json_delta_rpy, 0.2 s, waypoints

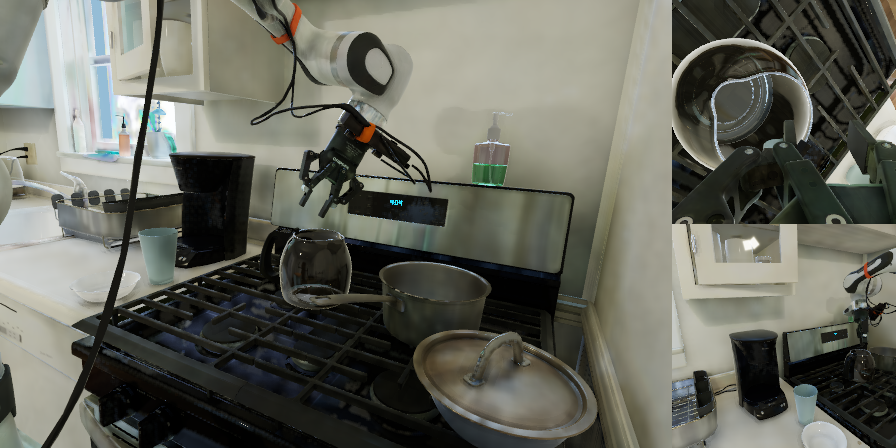R 539 -69 263, -39 32 -87, -64 59 50, 43. Camera -85 -459 389, 86 46 -21, 48 -87 4

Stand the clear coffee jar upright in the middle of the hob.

{"arm": {"position": {"x": 3.6, "y": 1.9, "z": 4.5}, "rotation": {"roll": 1.7, "pitch": 0.0, "yaw": 0.4}, "grip": 0.50}}
